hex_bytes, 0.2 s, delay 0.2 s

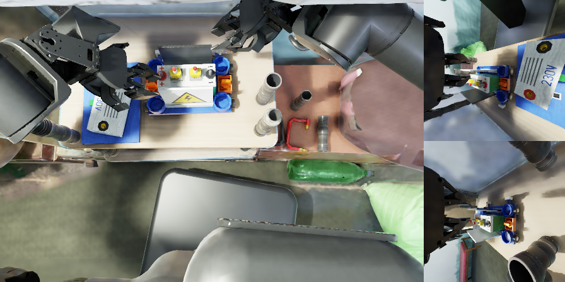R 15 546 308, -74 67 -2, 4 2 -100, 31. L -130 555 207, 62 79 3, -4 0 100, 30. Camera 730, 0 99 16, 100 0 0

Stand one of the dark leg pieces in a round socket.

92F8FC64E888682865670800800800800800800B42
